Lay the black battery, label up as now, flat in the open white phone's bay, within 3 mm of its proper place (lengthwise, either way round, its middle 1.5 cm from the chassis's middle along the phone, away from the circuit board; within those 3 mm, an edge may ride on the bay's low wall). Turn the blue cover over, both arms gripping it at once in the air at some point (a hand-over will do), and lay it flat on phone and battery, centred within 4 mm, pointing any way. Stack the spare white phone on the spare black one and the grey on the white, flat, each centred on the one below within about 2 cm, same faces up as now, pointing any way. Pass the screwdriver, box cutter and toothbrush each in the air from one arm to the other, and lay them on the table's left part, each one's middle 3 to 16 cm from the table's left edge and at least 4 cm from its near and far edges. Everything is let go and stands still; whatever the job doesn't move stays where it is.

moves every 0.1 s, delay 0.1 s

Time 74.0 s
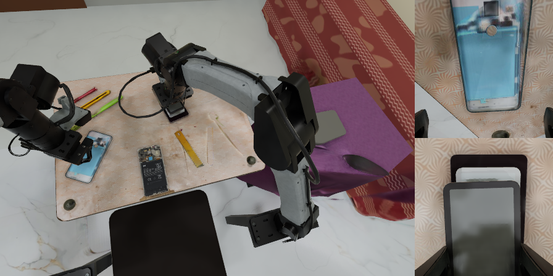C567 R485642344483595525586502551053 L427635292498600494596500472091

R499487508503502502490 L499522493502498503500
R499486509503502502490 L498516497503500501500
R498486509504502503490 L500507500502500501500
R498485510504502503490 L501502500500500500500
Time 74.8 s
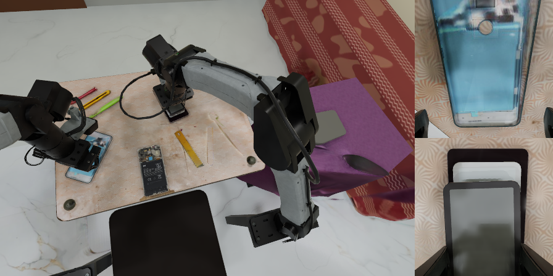C567 R486642343484596524586502551053 L427642290499600495596500474091

R497485510504502503490 L499500497
R497485510504502503490 L499500497
R497485510504502503490 L499500497
R497485510504502503490 L499500497
R498487509504502503490 L499500497
R499490507503502502490 L499500497
R500492505502502501490 L499500498
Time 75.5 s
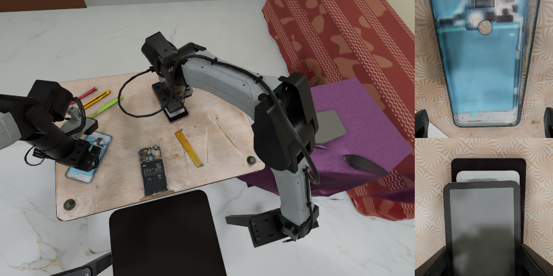C567 R485641344483595526586502551053 L427642290499600495596500474091

R500492504502502502490 L499500498
R500493504
R500494503
R500494503
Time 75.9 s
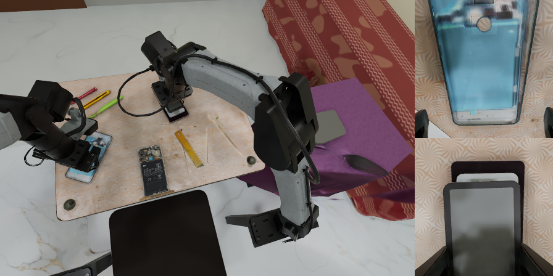C567 R484640345482595526587502550053 L427642290498600494596500474091

R500495503
R500495503
R500494503
R500494503
R500494503
R500494502
R500494502
R500495502
R494500511505500506490 L500510503503501500500
R488505519508499510490 L500520506506501500500
R492509516507499508490 L500526504507501500500
R498510509505500504490 L500527501506501500500
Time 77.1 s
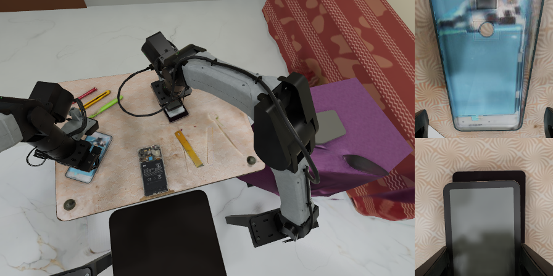C567 R483642348479593530587504549053 L427645290498600497596501474091

R500508503502500502490 L500520501505501500500
R500507499 L499516501504501500500
R503508497499499500490 L499512499
R505511494498499498490 L499510496501501500500
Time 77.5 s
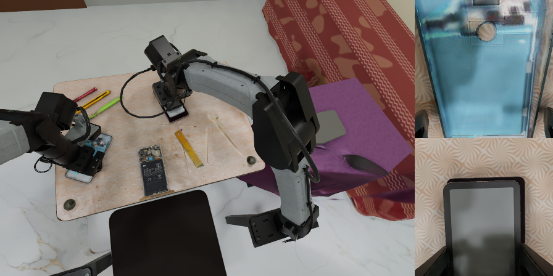C567 R483644348478592531587504549053 L427650290498600500596502474091

R505509495 L500506498500500499500
R504507495 L501503500
R504507496 L501503500
R504507496 L501503500
R504507496 L501503500
R504507496 L501503500
R504507496 L501503500
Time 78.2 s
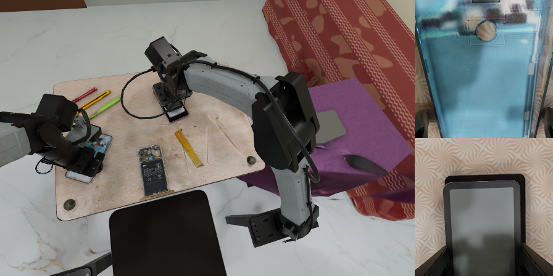C567 R484644348478593531587504549053 L427650290498600500596502474091

R503506497 L501503500
R502503498 L501503500
L500503499
L500503499
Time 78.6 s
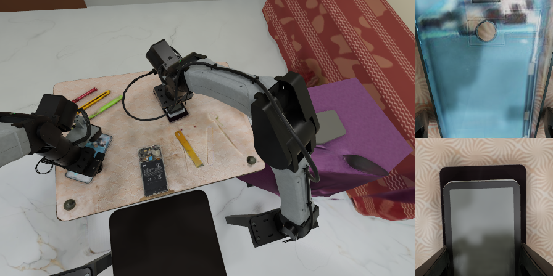C567 R485646347480593530587504549053 L427650290498600500596502474091

L500503499
L500503499
L500503499
R498499501 L500503499
L500503499
R498499501 L500503499
R499499501 L500503499
L501502499
R499499500500500501523 L500501500500500500478
R500500499500500500523 L500500500500500500478
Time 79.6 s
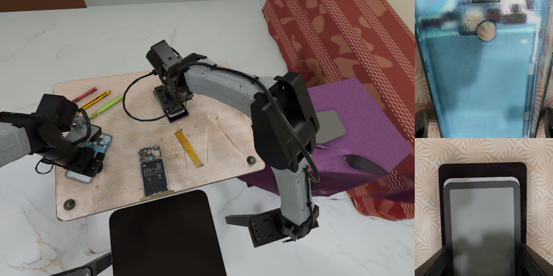C567 R485646347480593530587503549058 L428651289499600500596500473082

R500500499500500500522 L498499501500500501483
R501501498499500499507 L497499500500500502493
R501501498 L497499500500500502493
R502501499 L497499500500500502494
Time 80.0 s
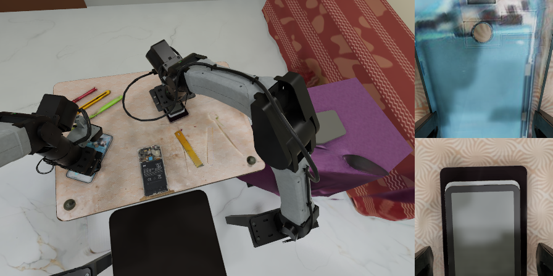C567 R484646347479593530587504549080 L428651290500600500596500473072

R502501499 L497499500500500502504
R502501498 L497499500
R506480490494501499500 L498475486491498502500
R510459482489501498500 L499450472481496502500
R500439484488504510500 L511432485487489494500
R490426489488507522500 L523425499496482486500
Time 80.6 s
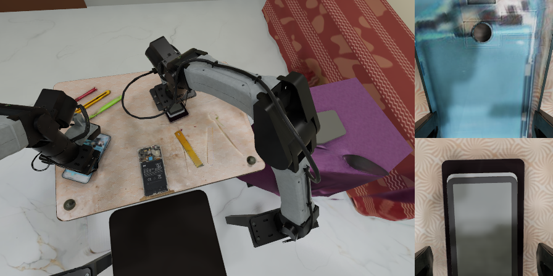C567 R484638345478594526587506549080 L428642289499600493597500476072

R487437490489510537518 L535443513511475475500
R485451492490511546518 L543456525524471467500
R489469486489510548510 L546463526530471464500
R488474486490508548500 L544464530532473462500
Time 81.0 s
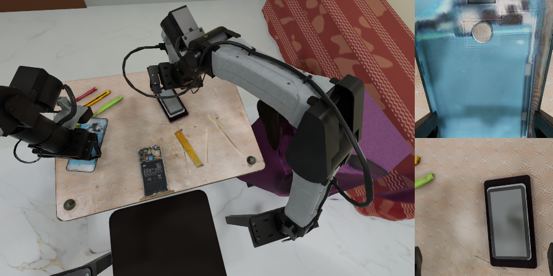C567 R484621342449582524583541538097 L438631293521597508598479498072

R488472483490504548500 L544459530530477460500
R491467481490501547500 L545453531529480458500
R494462478490496546500 L546447528527486455500
R497460475490492545500 L546443524527491453500
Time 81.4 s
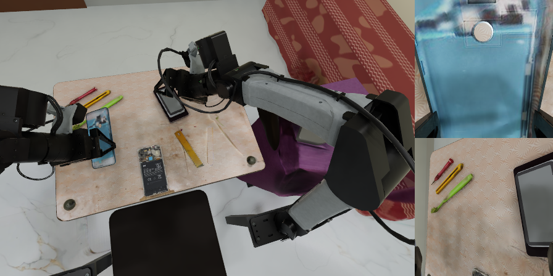C567 R486619335421558520562574525097 L449627297546581536584447512072

R500469471488487542500 L547443521524497452500
R503479468486484539500 L546444518522502452500
R507481463486479535500 L547439513522508453500
R511481459487475531500 L547435507522513455500
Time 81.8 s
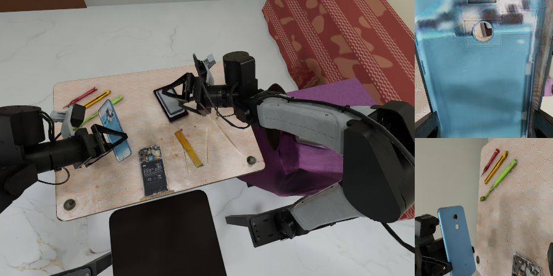C567 R488615328406531510533593518097 L459622300568555548558419511072

R512484460489472525500 L548441500519519459500
R513490460490471520500 L546445496516523463500
R506495465491475515500 L540451496514523469500
R499500469491479511500 L534456496513522474500
